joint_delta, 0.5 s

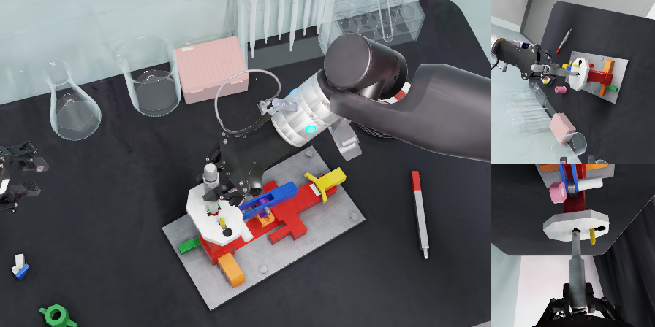R joints 101 29 -108 -75 -113 -17 -54, 466 44 255, -8 71 -70, -99 -11 0, 20. L joints -97 66 92 -76 -19 -49 -58, 496 254 318, 25 -71 -66, -44 53 -73, 28. Camera 93 86 1089, 42 -10 -90, -23 -97 0

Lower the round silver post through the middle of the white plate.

R496501498499499504503480 L500500500500500500500499
